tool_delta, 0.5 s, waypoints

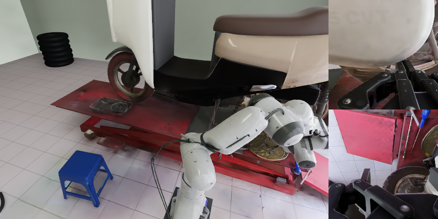R 918 503 576, 17 87 46, -93 -2 37, 89. L 820 719 933, 37 1 93, 92 12 -37, 8. Camera 900, 0 54 84, 100 0 0

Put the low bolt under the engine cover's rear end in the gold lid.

L500503499500500447492
